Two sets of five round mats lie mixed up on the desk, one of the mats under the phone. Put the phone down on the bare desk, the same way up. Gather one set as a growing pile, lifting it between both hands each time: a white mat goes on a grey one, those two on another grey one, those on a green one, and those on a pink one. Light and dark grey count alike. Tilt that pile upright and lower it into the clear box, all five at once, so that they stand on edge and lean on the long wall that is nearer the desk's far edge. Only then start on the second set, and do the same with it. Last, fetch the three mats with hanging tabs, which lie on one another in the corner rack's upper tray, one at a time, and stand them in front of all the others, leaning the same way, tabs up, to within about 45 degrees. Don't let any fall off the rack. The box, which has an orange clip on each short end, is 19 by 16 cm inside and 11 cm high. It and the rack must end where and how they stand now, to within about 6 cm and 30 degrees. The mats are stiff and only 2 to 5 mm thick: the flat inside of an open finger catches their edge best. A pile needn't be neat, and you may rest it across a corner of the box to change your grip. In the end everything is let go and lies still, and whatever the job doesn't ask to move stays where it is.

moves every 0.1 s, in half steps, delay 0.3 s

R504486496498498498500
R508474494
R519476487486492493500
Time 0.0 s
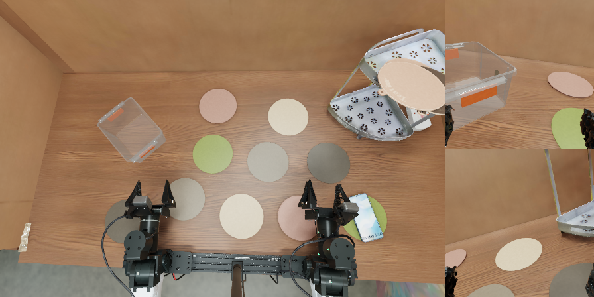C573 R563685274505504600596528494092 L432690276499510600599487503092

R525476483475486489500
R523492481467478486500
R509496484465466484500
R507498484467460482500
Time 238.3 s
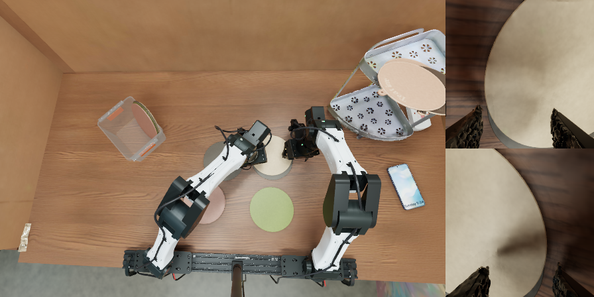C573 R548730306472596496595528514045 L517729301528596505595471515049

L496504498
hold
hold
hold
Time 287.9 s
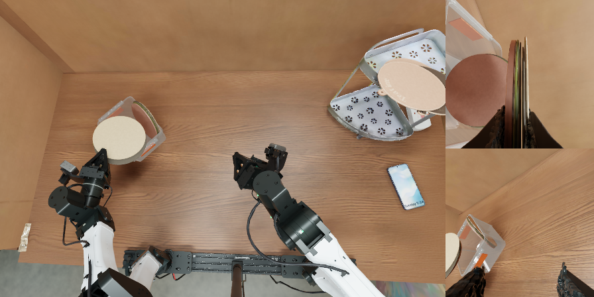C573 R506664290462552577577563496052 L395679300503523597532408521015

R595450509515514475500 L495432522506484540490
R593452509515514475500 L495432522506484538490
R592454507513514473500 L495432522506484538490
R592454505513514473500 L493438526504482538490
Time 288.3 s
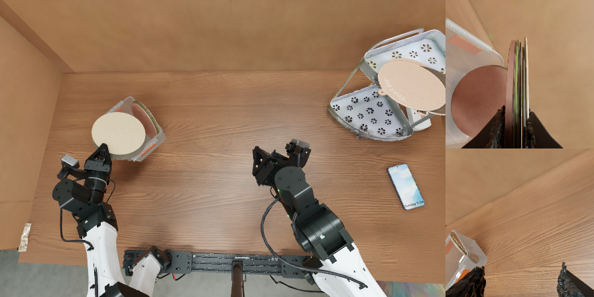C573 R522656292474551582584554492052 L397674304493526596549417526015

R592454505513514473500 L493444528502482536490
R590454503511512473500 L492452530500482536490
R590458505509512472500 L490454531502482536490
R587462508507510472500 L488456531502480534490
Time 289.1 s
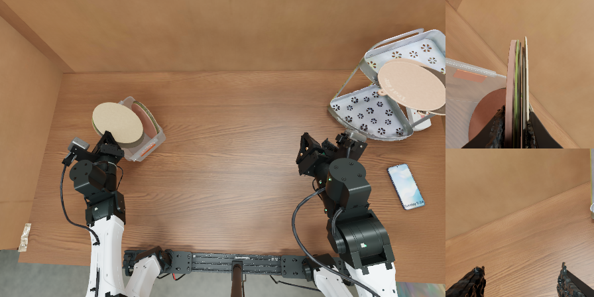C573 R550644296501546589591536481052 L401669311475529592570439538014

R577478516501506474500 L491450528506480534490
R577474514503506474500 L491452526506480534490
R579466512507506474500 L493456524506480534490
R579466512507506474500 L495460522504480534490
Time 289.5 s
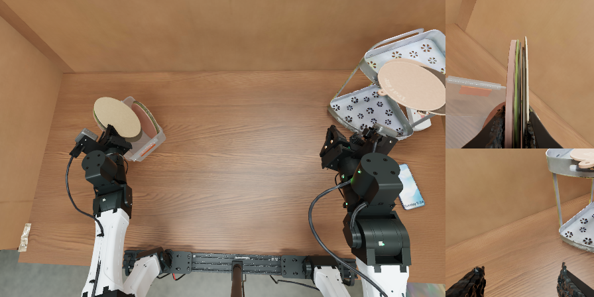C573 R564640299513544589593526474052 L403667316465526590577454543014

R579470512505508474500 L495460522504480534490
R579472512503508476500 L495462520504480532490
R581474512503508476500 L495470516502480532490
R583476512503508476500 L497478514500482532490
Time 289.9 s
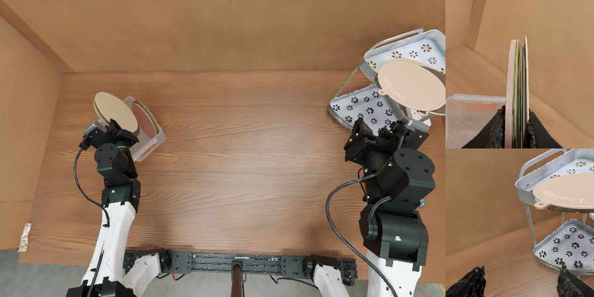C573 R579634300524538589593516468052 L404666319456521587582469549014

R581478510503508476500 L497484512500482532490
R565502509499506480500 L499506510496480534490
R550526505495504484500 L500530508490480537490
R528536505493500490500 L499564512477484523490
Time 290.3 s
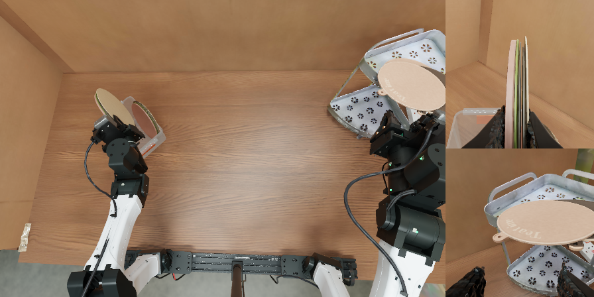C573 R595629302536531588592506461052 L406665322446513583582486555014

R516546505488498497500 L497592514464488508490
R508540506490498499500 L495584512468492498490
R506532504492498500500 L499564520478492495490
R506532504492500500500 L501544528490492493490
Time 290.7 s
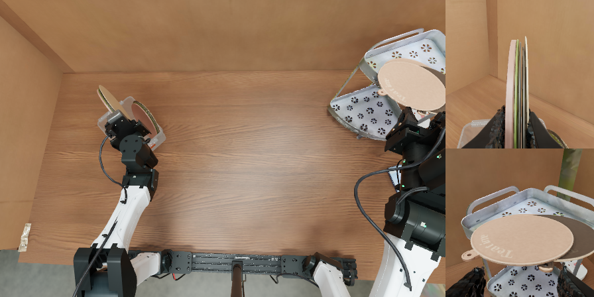C573 R599629303538528588591502459052 L407673325441516579580503560014

R506532502492500500500 L504544532492492492490
R506530502492500500500 L499530524496492492490
R506532502492500500500 L497526520498492492490
R506524502 L497518520502492494490
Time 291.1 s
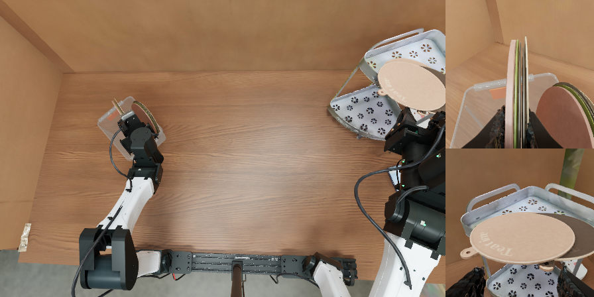C573 R599629303538528588592501460052 L408688327440531574580515559014

R504516502 L497508520506492494490
R502506502 L497514512504492494490
L496512506504490494490
L496510506506490494490
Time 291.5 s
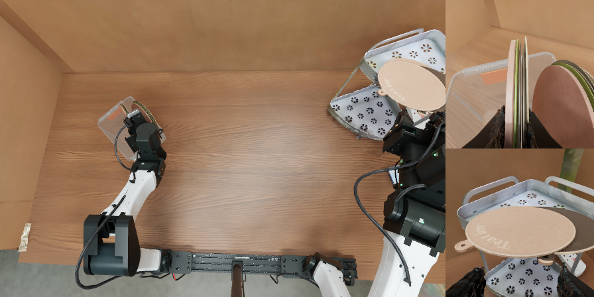C573 R600633303538531587592500460052 L408695328440538571580519557014

L496506506506492496490
L494502506508492496490
L497502510508492496490
L499506512506492496490
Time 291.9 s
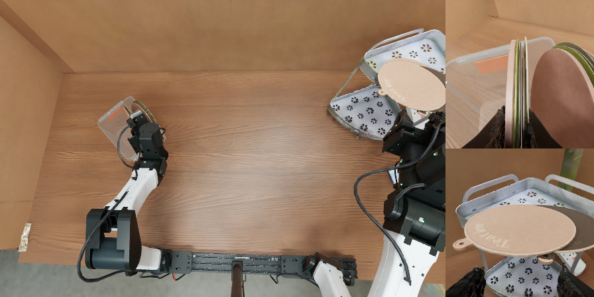C573 R600633303538531587592500460052 L409699328440541569580520557014

L499504514506492496490
L497498514508490496490
L497500514508492494490
L497500512508492494490
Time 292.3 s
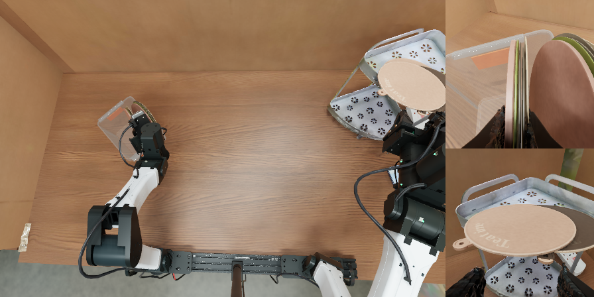C573 R600633304538531587592500460052 L409701328440542568579521557014

L497500510510492493490
L499500510510494493490
L498500508510494493490
L498500508508494496490
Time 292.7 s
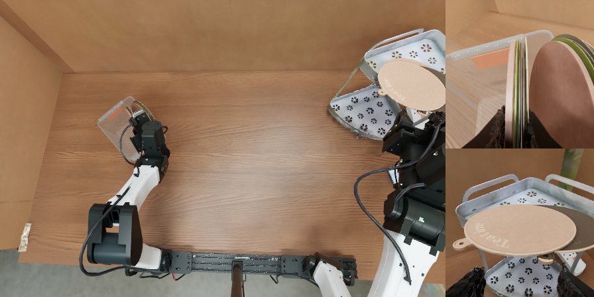C573 R600633304538531587592500460052 L409701329439542567579521558014

L498500508508496496490
L498500506506496496490
hold
hold
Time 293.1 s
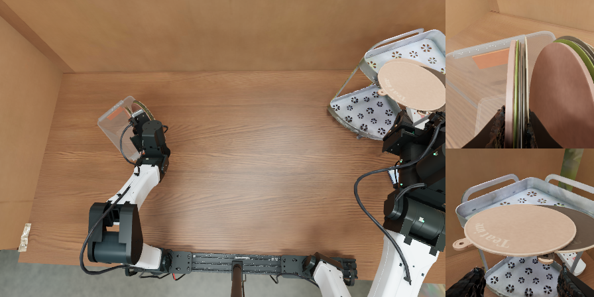C573 R600633304538531587592500460052 L409701330438541567578518560014

hold
hold
R493488488504500500500 L502500502500502500514
R489476479508502500500 L502500502500502500514
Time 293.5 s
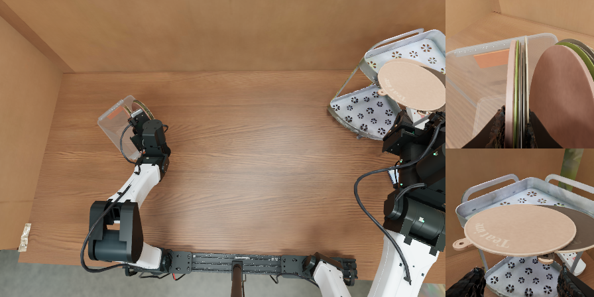C573 R600633304538531587592500460052 L409701330438541567577517562014

R479474473519510517500 L502500500498502500510
R468472468532518532500 L502508494
R469478474541526548500 L504502492
R473488481543530558500 L503494488496502502500
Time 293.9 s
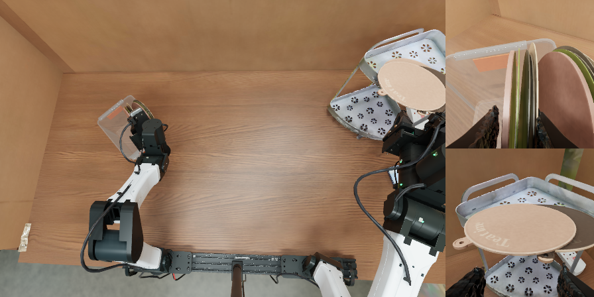C573 R599633302538531587591502459052 L409699331438540568577515562027

R484498491543534564500 L511472481502502500500
R490504493544538568500 L517452473504500500500
R494514502542540570500 L524442459
R499522510540542570500 L525442449506498502500
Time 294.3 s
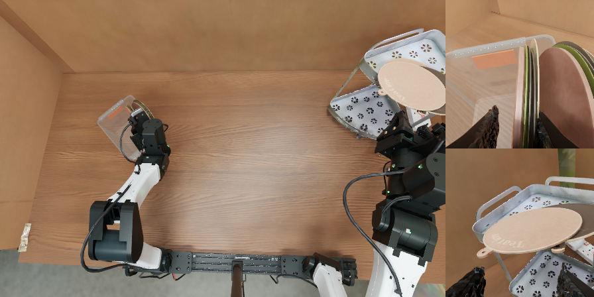C573 R594631301541523588582532453052 L410700330439541567578516561027

R501518512542542568495 L521456437
R503518512542542568495 L516472425498494502500
R502500508545540566500 L508488431496494502500
R504482508549540564500 L503492444498494502500
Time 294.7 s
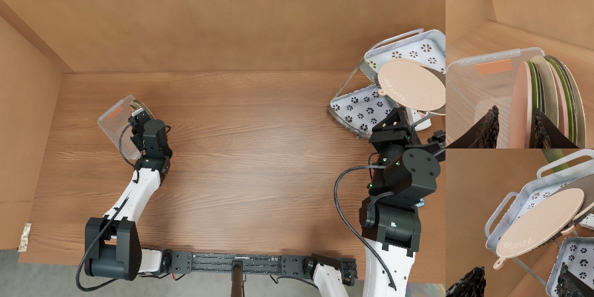C573 R592634305549522584554569451049 L416689325441540570579513559027

R507482512551540563500 L496514462494494504500
R507482516551540565500 L495536472490494505500
R513484521549536558500 L493538476490496505500
R517484527545532552500 L493538478490496505500
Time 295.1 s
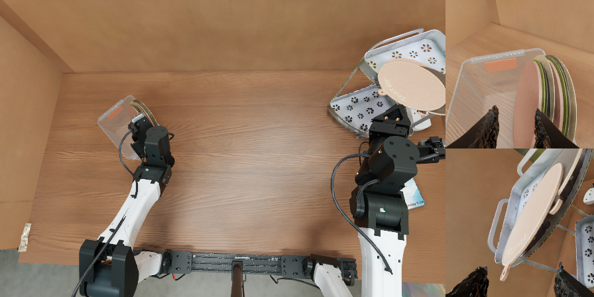C573 R593637307556523579524587457048 L418685320441539570579512560027

R511498515530524535500 L493536478490496505500
R504506506517516519500 L493534478488496505500
R512502507511510509500 L493532478490496505500
R521504521504506504500 L493532480490498505500
